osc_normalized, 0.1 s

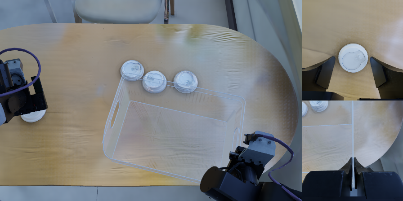R 184 -203 116, 81 -16 -56, -24 -97 -8, 2. L 383 396 33, 58 13 -80, 22 -98 0, 87. Camera 0 10 848, 44 0 -90, 0 -100 0

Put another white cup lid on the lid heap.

[0.009, 0.001, 0.018, 0.013, -0.014, -0.003, 1.00, -0.001, -0.002, -0.002, 0.000, 0.000, 0.000, -1.00]
